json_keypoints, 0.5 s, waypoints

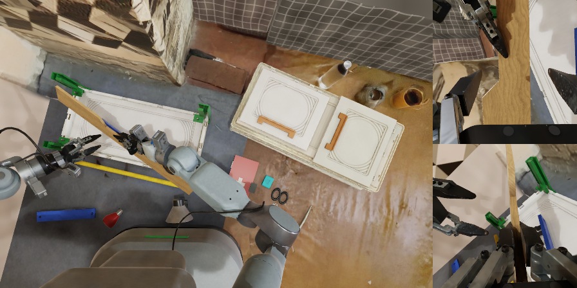R 414 185 260, 33 89 -31, 71 -45 -54, 9. L 390 237 279, 47 -69 -55, -38 40 -83, 81. Camera 303 -199 1137, 9 2 -100, 0 -100 -2
{"right": {"points": [374.3, 78.2, 297.5, 403.6, 191.7, 268.1, 424.2, 178.6, 252.3]}, "left": {"points": [333.4, 320.3, 345.0, 370.8, 257.6, 237.2, 408.8, 216.7, 321.5]}}

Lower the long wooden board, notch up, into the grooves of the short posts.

{"right": {"points": [327.0, 146.5, 261.0, 342.8, 253.9, 208.9, 361.6, 247.8, 205.9]}, "left": {"points": [199.2, 442.5, 404.2, 257.0, 411.4, 286.9, 258.8, 326.2, 372.9]}}
